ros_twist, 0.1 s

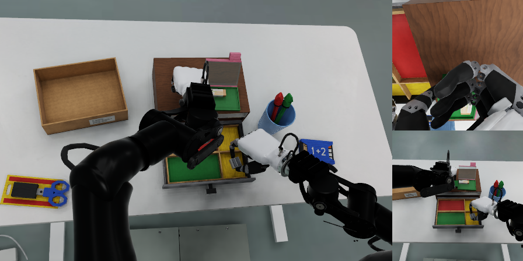R 364 -50 64, -19 57 -80, 95 31 -1, 24, tips -45 122 184, -48 168 203, -49 123 148, -68 130 138, -87 137 128. L 529 46 101, 1 -38 -93, 100 1 0, 41, tips 36 106 189, 38 182 200, 43 125 148, 65 130 140, 85 134 133. Camera 136 203 911, 34 -17 -92, -4 -99 17

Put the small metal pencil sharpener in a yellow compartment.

right_twist: {linear: {x: 0.011, y: -0.003, z: -0.037}, angular: {x: 0.00, y: 0.00, z: 0.00}}
right_gripper: {position: 0.000}
right_thumb: {thumb_x: 0.000, thumb_y: 0.000, thumb_z: 0.000}
right_index: {index_x: 0.000, index_y: 0.000, index_z: 0.000}
right_middle: {middle_x: 0.000, middle_y: 0.000, middle_z: 0.000}
right_ring: {ring_x: 0.000, ring_y: 0.000, ring_z: 0.000}
right_little: {little_x: 0.000, little_y: 0.000, little_z: 0.000}
left_twist: {linear: {x: 0.000, y: 0.000, z: 0.000}, angular: {x: 0.00, y: 0.00, z: 0.00}}
left_gripper: {position: 0.000}
left_thumb: {thumb_x: 0.000, thumb_y: 0.000, thumb_z: 0.000}
left_index: {index_x: 0.000, index_y: 0.000, index_z: 0.000}
left_middle: {middle_x: 0.000, middle_y: 0.000, middle_z: 0.000}
left_ring: {ring_x: 0.000, ring_y: 0.000, ring_z: 0.000}
left_little: {little_x: 0.000, little_y: 0.000, little_z: 0.000}
